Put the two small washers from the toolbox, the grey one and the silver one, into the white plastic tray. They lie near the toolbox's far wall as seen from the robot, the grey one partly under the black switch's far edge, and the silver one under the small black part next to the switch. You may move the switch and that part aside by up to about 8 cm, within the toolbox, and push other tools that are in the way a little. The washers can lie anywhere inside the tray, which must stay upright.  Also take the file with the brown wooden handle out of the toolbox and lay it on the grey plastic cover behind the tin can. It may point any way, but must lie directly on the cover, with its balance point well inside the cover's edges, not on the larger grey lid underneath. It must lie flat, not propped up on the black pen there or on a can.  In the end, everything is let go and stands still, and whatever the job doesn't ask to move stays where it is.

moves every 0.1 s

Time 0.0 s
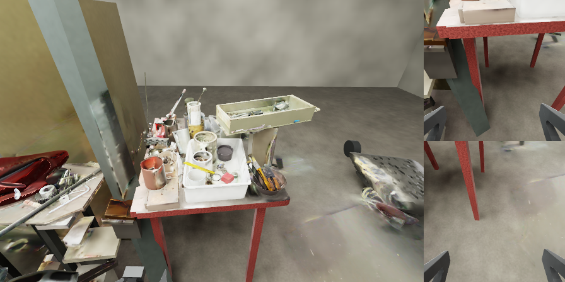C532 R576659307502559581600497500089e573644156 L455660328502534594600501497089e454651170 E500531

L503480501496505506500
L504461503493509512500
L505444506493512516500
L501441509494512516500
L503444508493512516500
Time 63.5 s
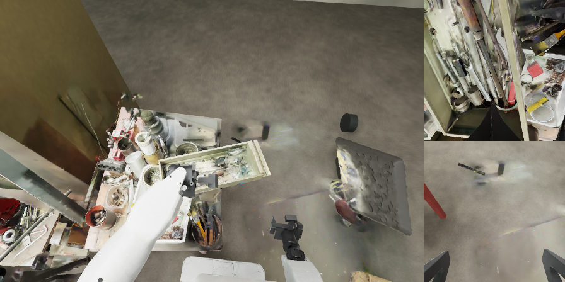C559 R580758297510559580599496490089e561646181 L474681315494597525499525403000e421642210 E506559

L516499534501493498500
L513495526502495498500
L512498524501495498500
L512503527500493499500
L515504534500492498500e540506522
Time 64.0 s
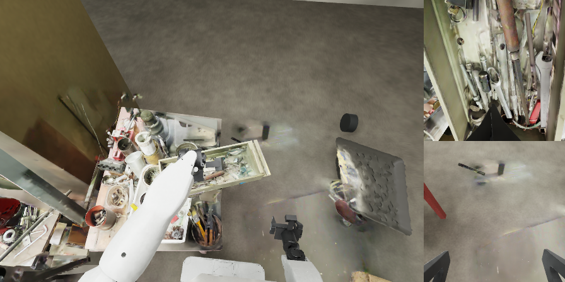C559 R580758297510559580599496490089e561646181 L480683328493596525510526404000e432645220 E506559

L514498525501495498500e536505513
L515507520501496498500
L514520520500497498500
L509524523499496499500
L506513518500497499500e527500508
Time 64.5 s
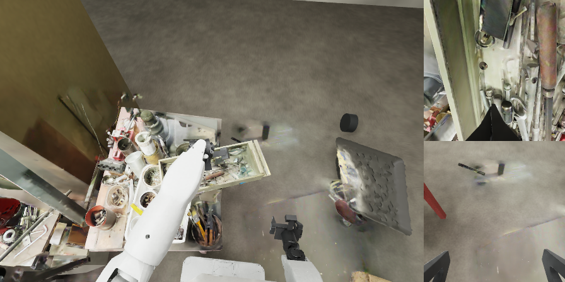C559 R580758297510559580599496490089e561646181 L485689340493596526517527405000e445647226 E506559

L505510513e526500502
L506514508500498499500
L505518503
L501513504
L500508506
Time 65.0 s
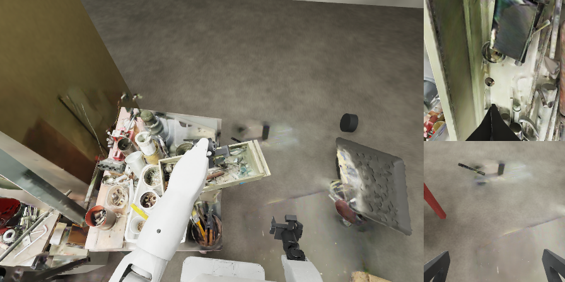C559 R580758297510559580599496490089e561646181 L487696344493596526519527406000e453647228 E506559

L500506505e512499500
L501506503e513499499
L503506502500499499500
L503507501
L500507502
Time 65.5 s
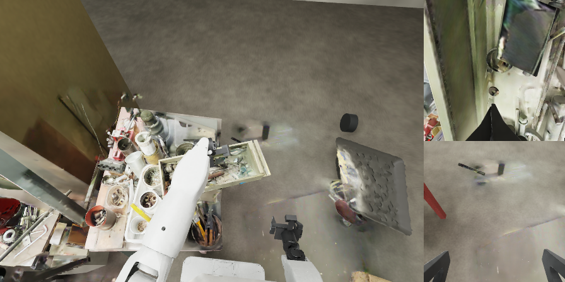C559 R580758297510559580599496490089e561646181 L487699346494596527520527406000e457647228 E506559

L499504501
hold
L500498501
L500498501
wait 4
L501502501
L501504502
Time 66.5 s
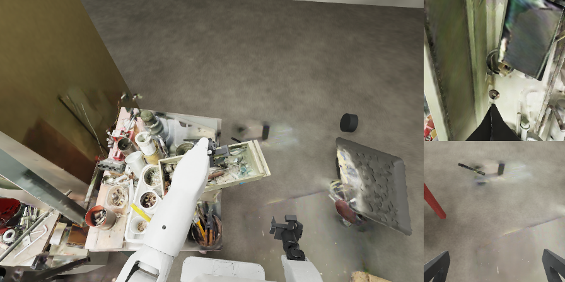C559 R580758297510559580599496490089e561646181 L487701346494596526521527406000e457647229 E506559

L501504501
L501504501
L501505502
L501506502
L500505501
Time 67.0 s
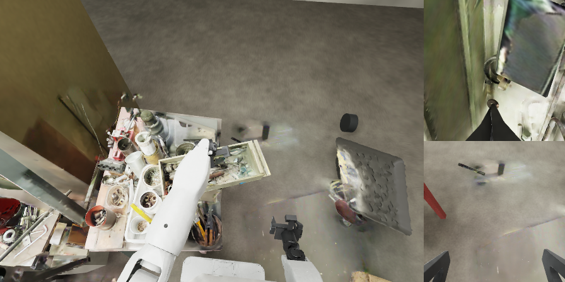C559 R580758297510559580599496490089e561646181 L488704347494596526521527406000e458647229 E506559

L500505501
L499506501
L500506501
L500505501
L500500500
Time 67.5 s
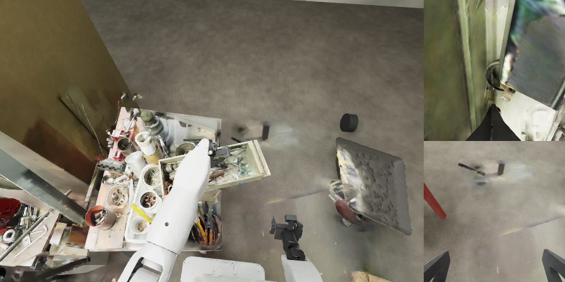C559 R580758297510559580599496490089e561646181 L488705348494596527521528406000e459647230 E506559

L500500500
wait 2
L500502498
L500503498
L500503496
L500502495
L501501489
L502501483
L502502478
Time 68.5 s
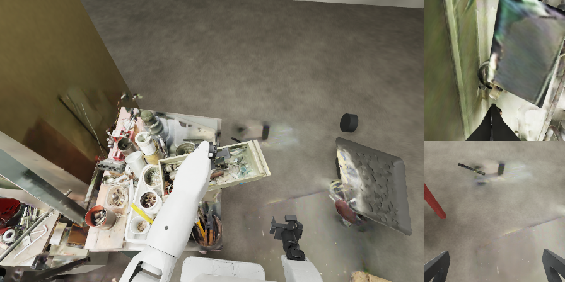C559 R580758297510559580599496490089e561646181 L489705345494596528520528406000e459647227 E506559

L502502478
L501502484
L500496491
L499490495
L500487496492500498500
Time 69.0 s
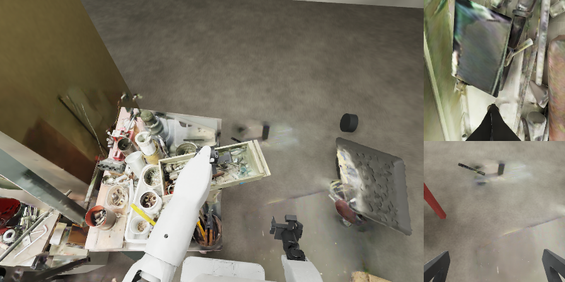C559 R580758297510559580599496490089e561646181 L490704339496597524521524405000e459648225 E506559

L500485498486500497500
L498487506484500497521
L496488513485500497521
L497493510492499498514
L498495506
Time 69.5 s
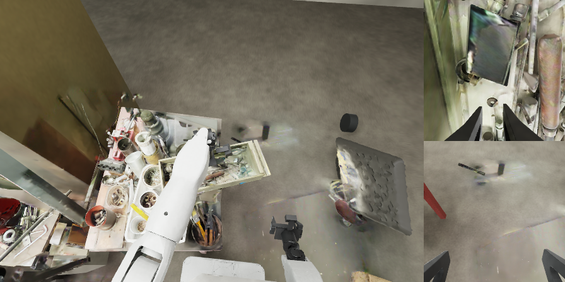C559 R580758297510559580599496490089e561646181 L490701341500600502522502402020e459646236 E506559

L499498500
L499500497
hold
hold
hold
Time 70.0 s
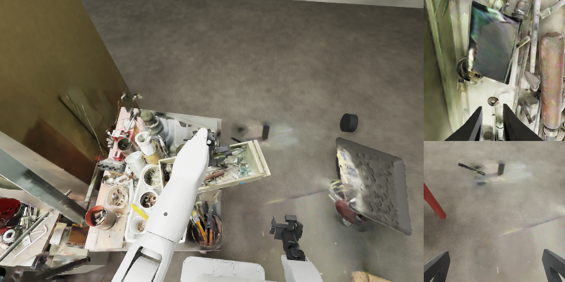C559 R580758297510559580599496490089e561646181 L490701341500600502522502402020e458646236 E506559

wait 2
L499502500
L499505499
L499505499
L500506498
L500507499
L500505500
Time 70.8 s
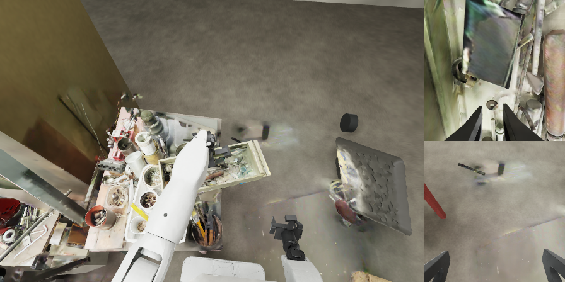C559 R580758297510559580599496490089e561646181 L489704340500600503522503402020e458646236 E506559

L501505499e496498503
L501505500e496498503
L499507501
L497507502
L500500500
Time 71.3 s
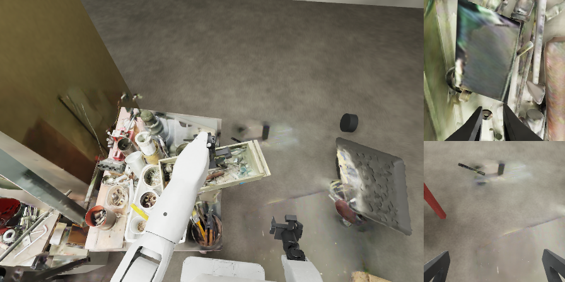C559 R580758297510559580599496490089e561646181 L490706340500600503521503402020e458646236 E506559

L500500500
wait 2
L500498500
L499496501
L498498502
L498500503
L499503502
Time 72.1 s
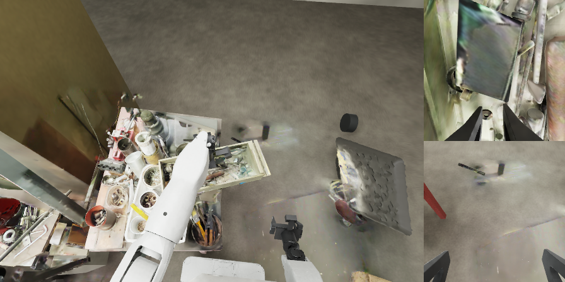C559 R580758297510559580599496490089e561646181 L490706341500600502521502402020e458646236 E506559

L499505501
L500500500
L500500500
L500499500
hold
L500495500
L500491500
L499489502
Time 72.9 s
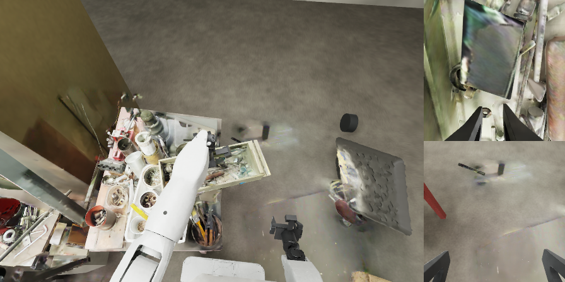C559 R580758297510559580599496490089e561646181 L490704341501600502521502402020e458646237 E506559

L497489506
L496493505
L498495504
L499496503
L500496502
L500497502
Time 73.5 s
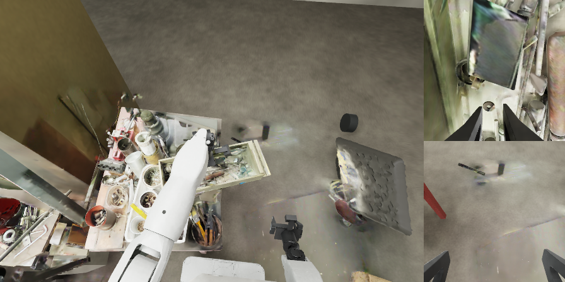C559 R580758297510559580599496490089e561646181 L490703341500600502521502402020e457646237 E506559

L499498501
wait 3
L499501501501500500500
L498503502502501501500
L498504502
L499504501
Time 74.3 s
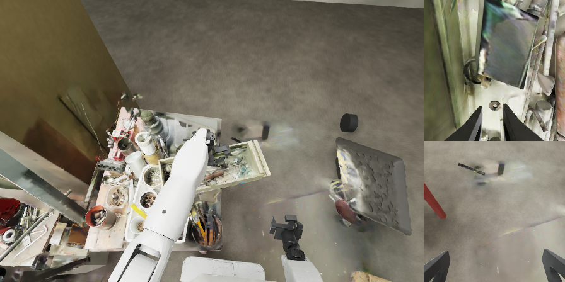C559 R580758297510559580599496490089e561646181 L489703343500600504521504402020e457646237 E506559

L499504500
L500504499
L501503499
L501504499
L501504499
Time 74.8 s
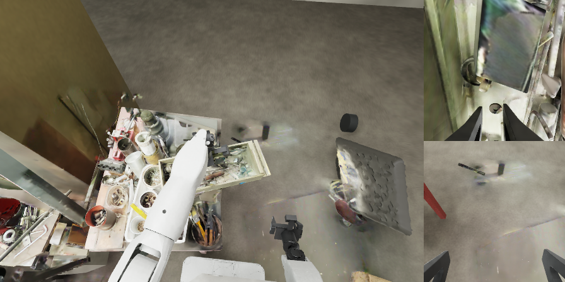C559 R580758297510559580599496490089e561646181 L488705343499600504521504402020e457646237 E506559

L501503499
L502503499
L502504499
L501504499
L500500500
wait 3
L501501499
L501502499
L501502499500500500495
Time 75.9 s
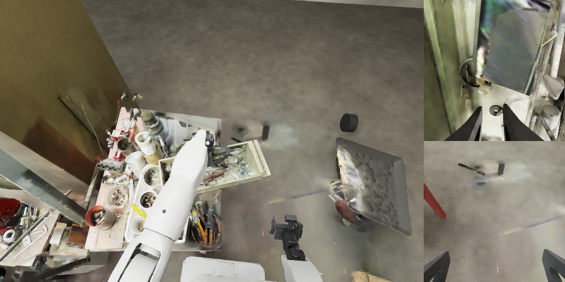C559 R580758297510559580599496490089e561646181 L488706343499600504521504402020e457646238 E506559

L500501500500500500495
L499501501500500500494
L499501501501500501494
L499501501501500501495
L499501501501500500495
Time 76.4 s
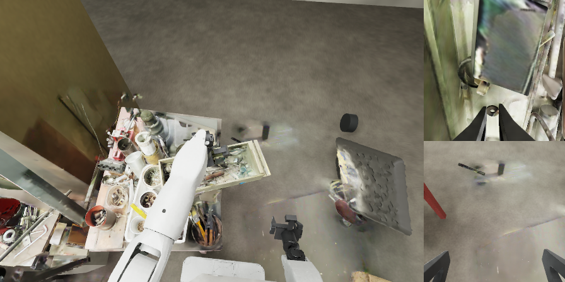C559 R580758297510559580599496490089e561646181 L488706343499600503521503402012e457646238 E506559

L499500502501500500495
L499500501501500501495
L499500501501500501507
hold
hold
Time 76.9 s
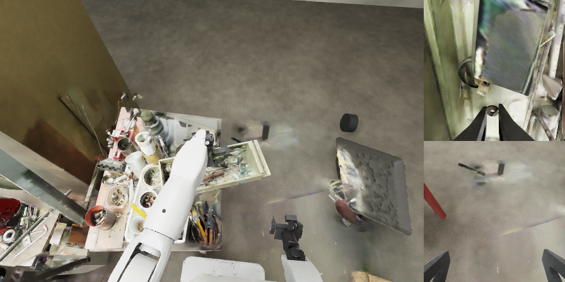C559 R580758297510559580599496490089e561646181 L488706343499600503521503402011e457646237 E506559

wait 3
L499494500
L500487499
L498469491506502502500
L498453484511504503500
L489452470512507504500
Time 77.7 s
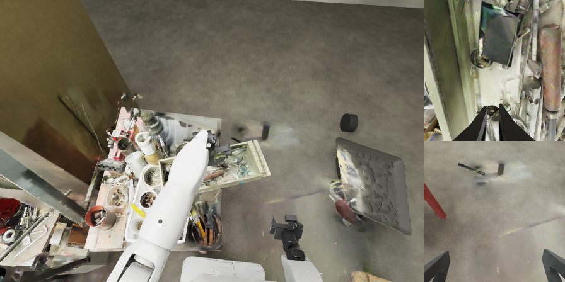C559 R580758297510559580599496490089e561646181 L489693340497599515517515403011e452647231 E506559

L483459460510508504500
L480473458506508504500
L481483460503507503500
L483488462502507503500
L489491476501505501500
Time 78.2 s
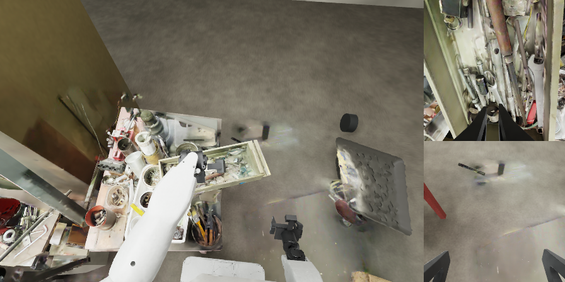C559 R580758297510559580599496490089e561646181 L480682323495597525504525403011e438647213 E506559

L488497475499505501500e475493481
L486498471499505502500e471491478
L480496465500507503500
L485500473499505502500
L488500473498504501500
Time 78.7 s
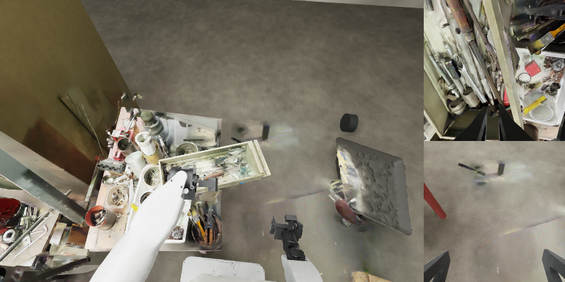C559 R580758297510559580599496490089e561646181 L473682311494597525495525403011e426643203 E506559

L485497472499505501500
L483497465500507501500
L486501471498504502500
L486501472498504502500e473485482
L486497472499505501500e469481480
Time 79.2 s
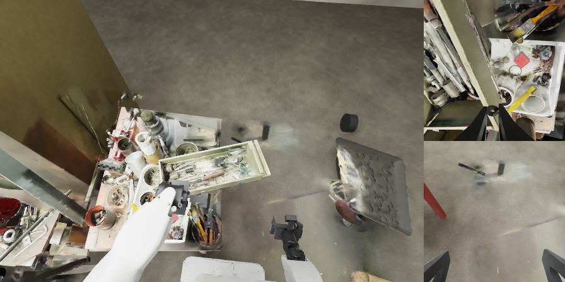C559 R580758297510559580599496490089e561646181 L468682300495597526487525404011e417638192 E506559

L482496465500507502500
L485501472498505502500
L488506474498505501500
L486509474499506501500
L482512467499507502500
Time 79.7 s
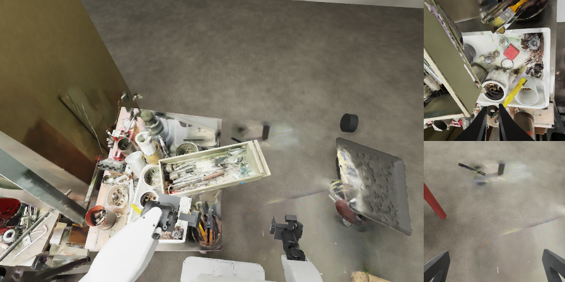C559 R580758297510559580599496490089e561646181 L460684288496596527477525406011e406631183 E506559

L483524471496504502500
L488531483496501501500
L490534493
L496520495
L498521496498500499500
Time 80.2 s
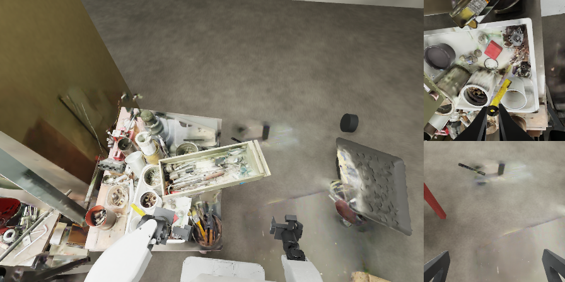C559 R580758297510559580599496490089e561646181 L454698282494597524474521406011e403627178 E506559

L497528498497500499500e502502504
L494537498497500499500e504504506
L497521500
L497520500498500500500
L498527501
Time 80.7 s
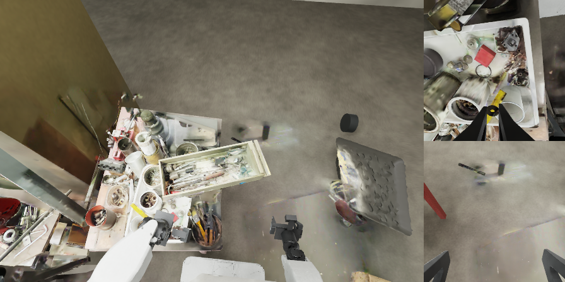C559 R580758297510559580599496490089e561646181 L452712282495598521474519405011e404628179 E506559

L496536501498499500500
L499522499
L499521500498500499500
L498526502
L495535501497500499500
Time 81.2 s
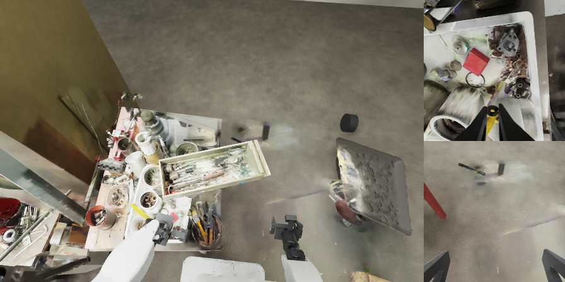C559 R580758297510559580599496490089e561646181 L449727282496598519474517405011e408631182 E506559

L499522499
L499521503
L497526506498500499500
L495533504496500499500
L498521504
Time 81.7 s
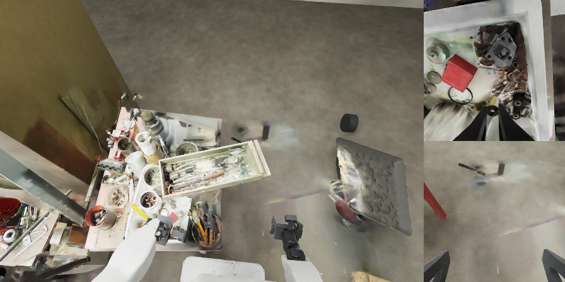C559 R580758297510559580599496490089e561646181 L446741283496599514474513404011e412635187 E506559

L500516506499500500500
L500516505498500499500
L500517504
L500512505
L501509503499500500500
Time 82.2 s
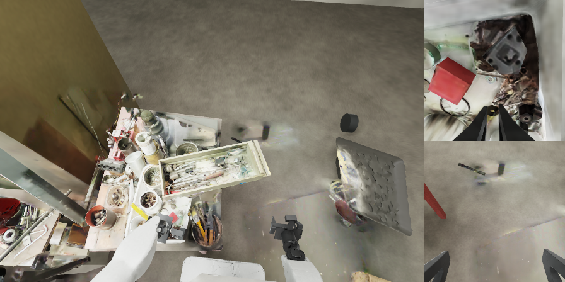C559 R580758297510559580599496490089e561646181 L445749285497599513475511404011e415638191 E506559

L502505501
L503504502
L503504502
L503506502
L503506502
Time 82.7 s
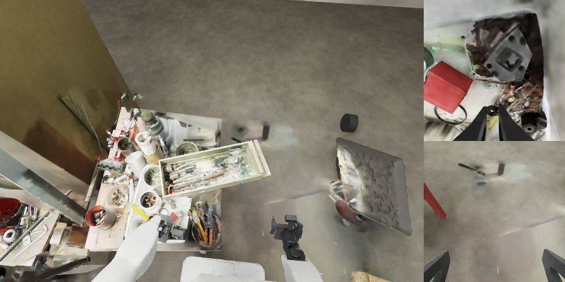C559 R580758297510559580599496490089e561646181 L444753285497599512475511404011e416639193 E506559

L503505502
L503502502
L503499502499500499514
L503498501499500500509
L503497500500500500505
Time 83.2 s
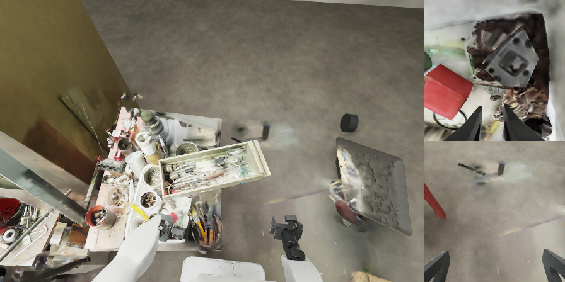C559 R580758297510559580599496490089e561646181 L444754286497599512475511404021e417639194 E506559

L503497500
L503498499e497498502
L502498500e497498503
L500498500
L498497503
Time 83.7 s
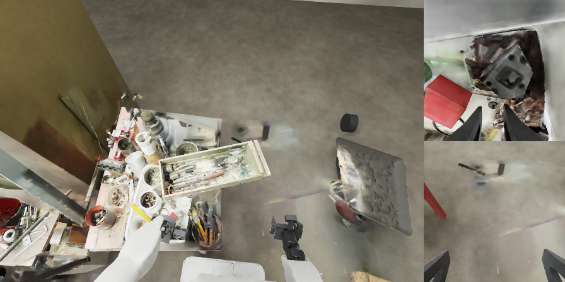C559 R580758297510559580599496490089e561646181 L447755285498599511474511404021e417639194 E506559

L498498502
hold
hold
hold
hold
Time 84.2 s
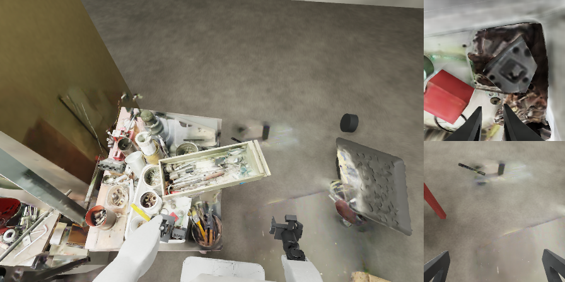C559 R580758297510559580599496490089e561646181 L446754286498599512475511404021e416639194 E506559

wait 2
L504477495
L507454492501500500500
L510442489503501500500
L508444484503500501500
L509444487503500501500
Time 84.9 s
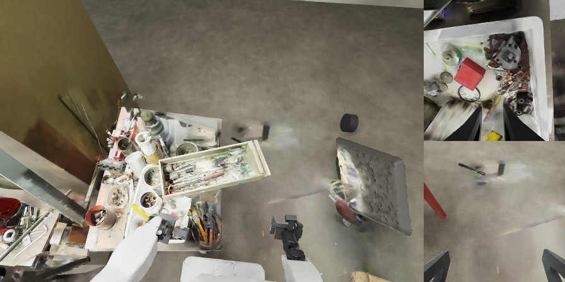C559 R580758297510559580599496490089e561646181 L451732283498599515475514404021e409633186 E506559

L510443492
L508442496503501501500
L507441499503501501500
L508441499503501501500e479485496
L508443497503500501500e480485499
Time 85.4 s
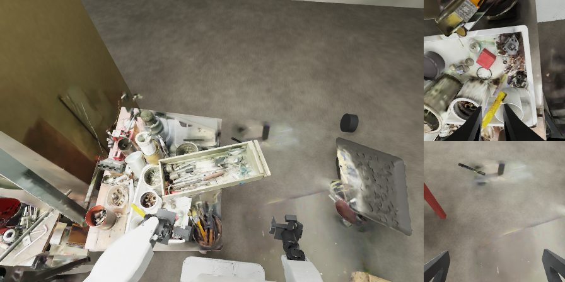C559 R580758297510559580599496490089e561646181 L455704282496598519475518405021e402628181 E506559

L507442502504501501500
L510443502503501501500
L515454512501496498500
L519464523500491495500
L521479534500488492500
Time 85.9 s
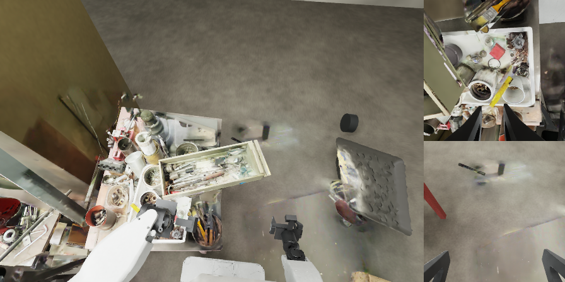C559 R580758297510559580599496490089e561646181 L460683286497598520482519404021e400628186 E506559

L526488536499487491500
L520496527498489493500
L518497528498489493500e521516525
L520498529497488492500e523515527
L517499529498490494500
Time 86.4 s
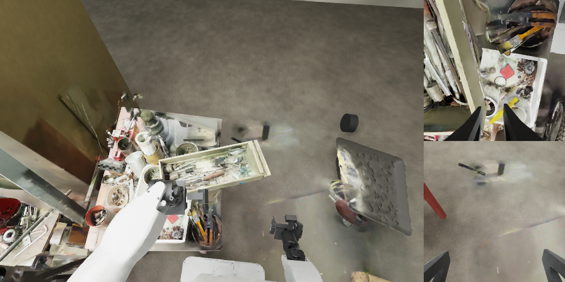C559 R580758297510559580599496490089e561646181 L469681300505599516504516401021e412638198 E506559

L518498532499489493500
L521499531497487492500
L519500524497489493500
L517504528499491494500
L515510528498491493500
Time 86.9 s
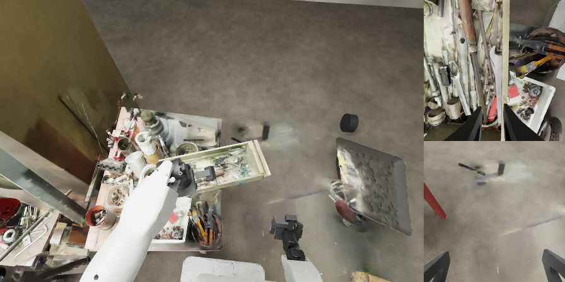C559 R580758297510559580599496490089e561646181 L477683313513598514523511403021e426644207 E506559

L512514526497491494500e538509514
L512513518499494496500e535507507
L510515510500497498500
L508516505499499498500
L504514504
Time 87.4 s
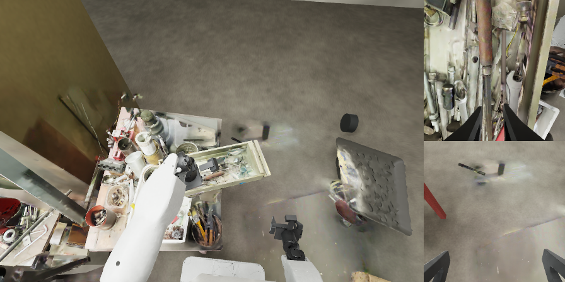C559 R580758297510559580599496490089e561646181 L481690320517598513531507405021e438647210 E506559

L503510504
L502507505500499499500e518501499
L504506503e520502498
L505506502
L506507501499500499500
